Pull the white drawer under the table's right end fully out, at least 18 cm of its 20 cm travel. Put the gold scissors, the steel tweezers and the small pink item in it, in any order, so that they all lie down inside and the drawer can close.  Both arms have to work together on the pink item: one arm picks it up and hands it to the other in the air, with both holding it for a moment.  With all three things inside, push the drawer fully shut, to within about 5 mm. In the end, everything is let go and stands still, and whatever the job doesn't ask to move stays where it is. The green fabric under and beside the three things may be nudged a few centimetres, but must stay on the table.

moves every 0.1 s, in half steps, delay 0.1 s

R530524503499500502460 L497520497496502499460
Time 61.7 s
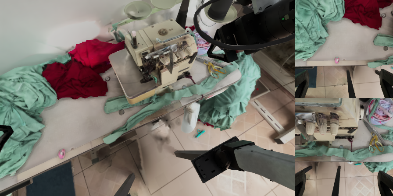C568 R548561309481590539590500543098 L422560253479588543591501542098

R557546506497502505460 L495540495490506500460
R593574510500502510460 L491566490484510500471
R604580513508498515460 L486576487482512500491
R610586520516492521460 L482586484480516501500
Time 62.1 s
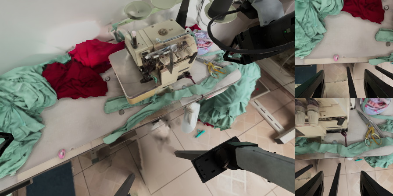C568 R563574310483592535594505534031 L422570252484592536592501539051

R610586528524486523470 L480590484478518501500
R609594532529480526485 L478596485478522501500
R608600537532476527500 L476604485475522500500
R598604537534470531500 L474608486475524498500
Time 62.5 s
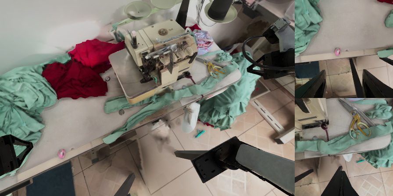C568 R586592311474588540594515530000 L420587249489596526595502532051

R587602536537468532500 L474608486474524496500
R567600529538468536500 L476600487476524496500
R551600524538468538500 L478592487478524495500
R541610516539472542500 L481580488482522494500
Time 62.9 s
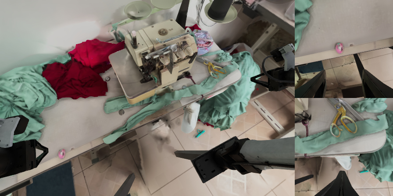C568 R602613314455578544587528540000 L417604247495599513598502521051

R539616517542476545500 L484570487484520494500
R542610518547482540500 L489552488486516495500
R537602517550488535500 L493536487489512497500
R524570515546494526500 L497520488493508498500
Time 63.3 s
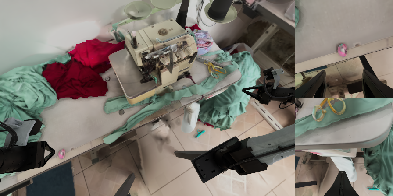C568 R611638314436560548576540552000 L415614247498600507599501514051

R514542513540498521500 L501510487495506497500
R500504510529500516500 L503508489495504497500
R496486509518502514500 L505506488493502496500
R489476505510502514500 L507506488493502496500
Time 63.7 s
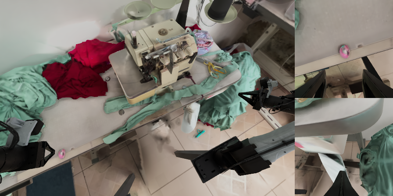C568 R614646315433551554573533560000 L414614247497600508599502513051

R488478503506504515500 L507506488493502496500
R487480499502504518500 L507504488495502495500
R487480499502504518500 L508502490495500495500
R487484499500504516500 L506502492
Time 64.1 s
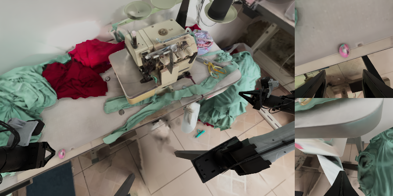C568 R614645316432548556573532561000 L415615246499600506599501512051

R489490497497504513500 L503502495
R491496496496502509500
R495498495497500505500
R497502497
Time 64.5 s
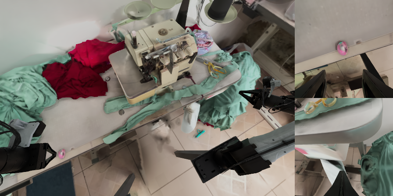C568 R612643316431545557572536559000 L415615245500600504599499512051

hold
hold
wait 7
R490514511495490505506 L499512502502498501500
R483528523490480511500 L499526502502496501500
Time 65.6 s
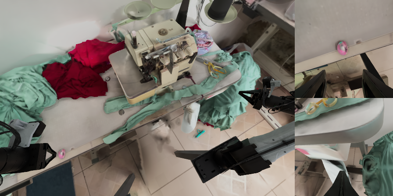C568 R613644316430544556572537559000 L415616245500600504599499512051

R470544536486470518500 L499548502500492502500
R451550541481460523500 L503566497500488500500
R441540537481460521500 L502570500500488500500
R444528531484462516500 L499566502502488501500
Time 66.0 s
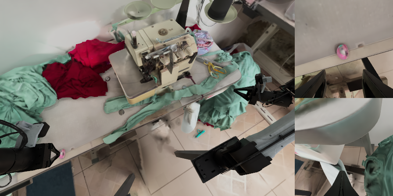C568 R610653325420542543559544568000 L416623244501600504599499515051

R443508520486474512500 L496556507503490503500
R447502519489484507500 L496552507503494503500
R451498510489492507500 L497544505
R457500511491498506500 L499540504
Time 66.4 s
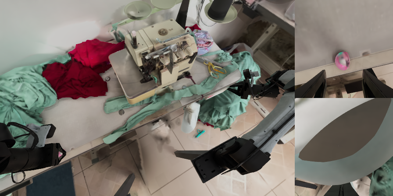C568 R603655330414540532549547573000 L415631245500600504598499518051

R450500488480496511500 L501536504
R438502466470490514500 L502534501
R423502439457476517500 L504532501
R409502416447462517500 L506532499
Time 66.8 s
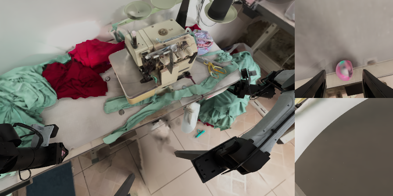C568 R601654330413535536550552569000 L414635246499600505598500518051

R417500397442460517500 L506526499
R427498380438458516500 L506520499
R438492353432458515500 L507516496
R449486327425456515500 L509516496
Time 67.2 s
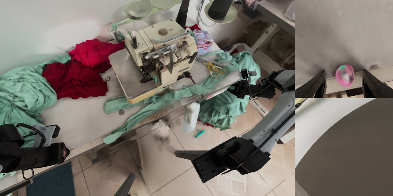C568 R602654329414537535550552569000 L414636246499600505598500519051

R452480310421456516500 L509512496498498499495
R454474307420456518500 L509508496498498499495
R450468308420456520500 L509508494500498498492
R448462309419456524500 L507508496500498498492
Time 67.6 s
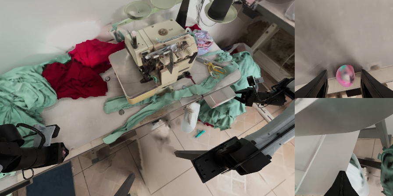C568 R608655315416545532554557562000 L414636246499600505598500519044

R446456309420456526500 L507508496500500498492
R446452307421456530500 L509508496500500498492
R443448306421458532500 L509508496500500498492
R443442306422458534500 L508508498500500498492
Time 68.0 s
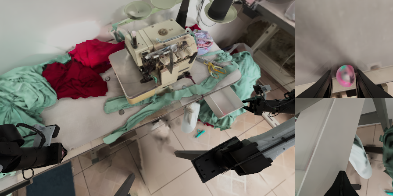C568 R614655302420553526558560556000 L414636246499600505598500519031

R441438306422460536500 L507508496500500498492
R437436307425460537500 L507508496498500499492
R429434324430460540500 L507508496498500499492
R422432338433462544500 L507508494498500499492
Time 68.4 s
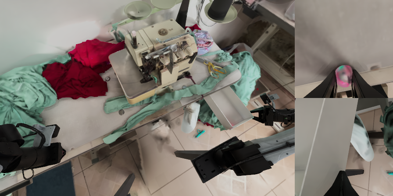C568 R620655288424561520562562548000 L414636246499600506598500519023

R434454387448470532500 L507508494498498499495
R450476426463478517500 L507508494498498499495
R482490459478486503500 L507508494498498499506
R515506486489492488500 L507508494
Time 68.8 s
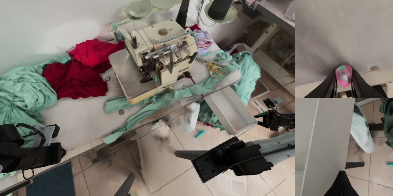C568 R622655285425564517564562546000 L414636246499600506598500519023

R523494492489492490500 L506508492
R531480500490494494500 L506508492
R525450508491504482500 L506498492
R504424507491510471500 L506488492
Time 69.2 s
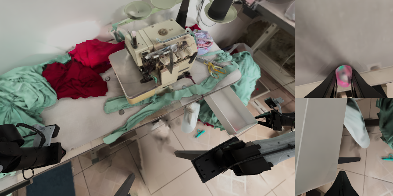C568 R628655285430570515567558546000 L414636246499600506598500520023

R486396510494518458540 L507472494
R501376522501522440540 L507458494
R488378528507520436540 L509436494
R445384520508518451520 L506414500
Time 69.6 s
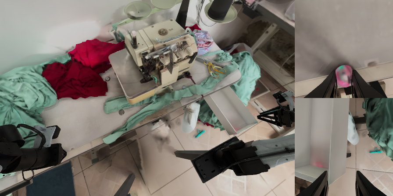C568 R625639286447582520581542541043 L415636245501600503598498520023

R413398516515512451511 L509400502503500505500
R396402514522506449500 L518398498
R410418512526504454500 L521414493
R434434515527502460500 L520428491
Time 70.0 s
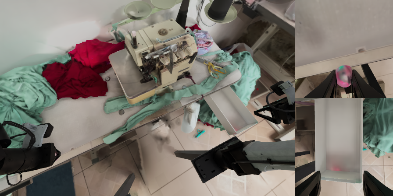C568 R606619287472592529589514543058 L417622245499600505598500520023

R468468514519504477500 L515452492
R489490513512504489500 L509466496
R501500514507506494500 L504472499
R503502512505504497500 L499474504
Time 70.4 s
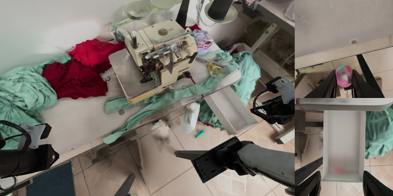C568 R603615287481592534590503543058 L419620243501600503598498520023

R500502510505504497500 L498474507505500505500
R500502510505502497500 L496476507505500505500
R500500508505502497500 L497484505
R502496508505502497500 L499494502
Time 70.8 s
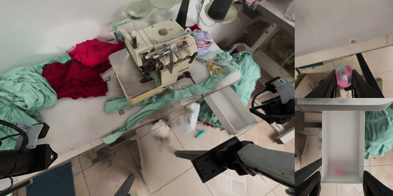C568 R602616288481592535590503543058 L419616244499600505598500520023

R503494505
R501496504
hold
hold
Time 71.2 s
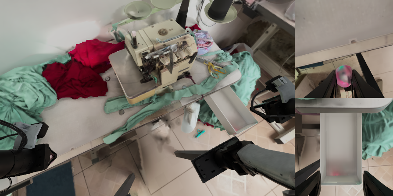C568 R603615289483591537591500542058 L419616244499600505598500520023

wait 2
R469480501499510504500 L510492506511498501500
R439460503500522510500 L519482512523496502500
R400434504500532518500 L535470518538494503500
R377422502499540527500 L549466523549494500500
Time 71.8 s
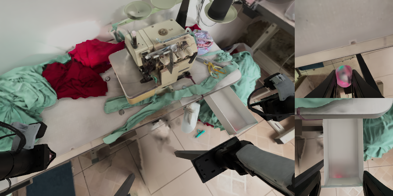C568 R596609291485590541593499538058 L420613245496599513598501522023

R361424496495542538500 L557464531559496498500
R359428490491546546500 L561462538565498496500
R370438483493546547500 L566456548571502495500
R380442483495544545500 L567450553574506492500
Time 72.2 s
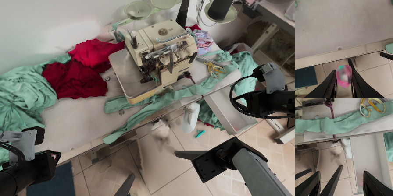C568 R571598290475586543595514527058 L429606246493591540597497524023

R387450477501540543500 L569444555576512489500
R389458476502534543500 L572440556575518487500
R393468475502530549500 L574436556571524486500
R399474482501530551500 L576434555568528483500
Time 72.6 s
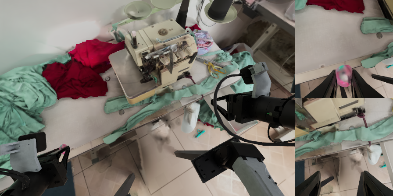C568 R549590282458577547591534525058 L440598252498572569598487516023

R401470492492530560500 L573432554561532481500
R397460499489530565500 L574432549557536480500
R391452509478532567500 L571432544550540479500
R382446513468530570500 L570436540546542478500
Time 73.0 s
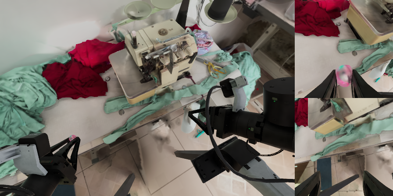C568 R530590273437568538577561520058 L450589258515551585597476497023

R361438514456524579500 L566440535538542478500
R342434513446516588500 L563444530534540479500
R324428505434500591500 L555450523529536483500
R311412494427484595500 L546458519523534484500
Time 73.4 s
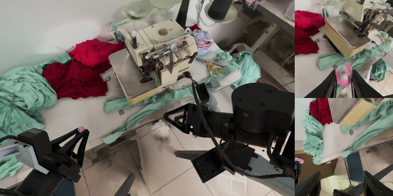C568 R509589270418554521554584494058 L459581262534536587592469477023

R314398491429470588500 L535468516518528489500
R325390484436460582500 L526472512516522492500
R362390485456460571500 L518474508516516496500
R397388485474464560500 L512478505514510499500
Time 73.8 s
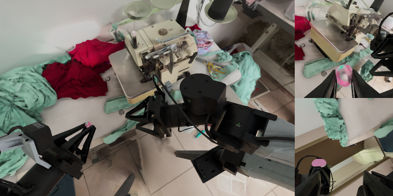C568 R483589267406533489534585460058 L463580264544531584587463468023

R436386493494478551500 L509480504513508501500
R461398501506488540500 L507484504511508503500
R479422507512496530500 L507486502511508503500
R484444510512500522500 L507486502511508503500
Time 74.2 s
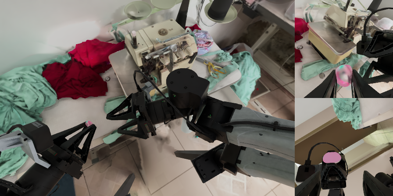C568 R477581265404517478526586456058 L463578264545529584587463466023

R485454514511504518500 L505490503509506502500
R485458516512504516500 L502494501505504503500
R487466516509504512500
R491476513508504508500
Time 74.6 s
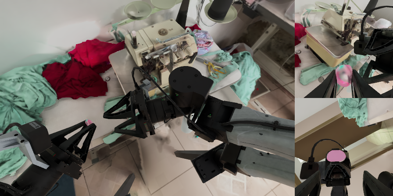C568 R476576265403512477521589459058 L464577264547526584586465463023

R494490510505504505500
R498500507
R499504504
R500504502
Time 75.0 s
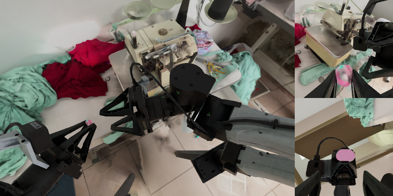C568 R475574266403510478518590460058 L464577264547526584586466462023

R500504502
R500504500
hold
R502504500
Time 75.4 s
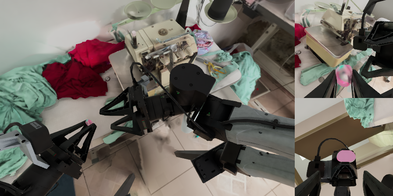C568 R475575266403510479518590460058 L464577264547526584586466462023

hold
hold
hold
hold
